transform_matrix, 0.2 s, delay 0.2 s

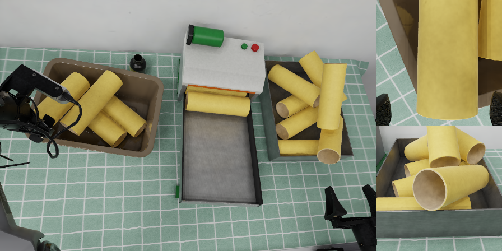R 178 -296 145, 96 -4 -28, -3 -100 2, 100. L 373 430 152, 24 -1 -97, -51 -85 -12, 74. Camera 156 206 733, 31 -19 -93, -7 -98 17
right matrix: 0.284 -0.035 0.958 0.178 0.009 -0.999 -0.039 -0.296 0.959 0.020 -0.283 0.145; gripper: 0.100
left matrix: 0.825 -0.513 0.236 0.373 -0.525 -0.851 -0.011 0.430 0.207 -0.115 -0.972 0.152; gripper: 0.074

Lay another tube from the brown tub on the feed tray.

right matrix: 0.283 -0.035 0.958 0.178 0.010 -0.999 -0.039 -0.297 0.959 0.021 -0.283 0.145
left matrix: 0.835 -0.502 0.224 0.381 -0.513 -0.858 -0.014 0.425 0.199 -0.103 -0.974 0.117; gripper: 0.075
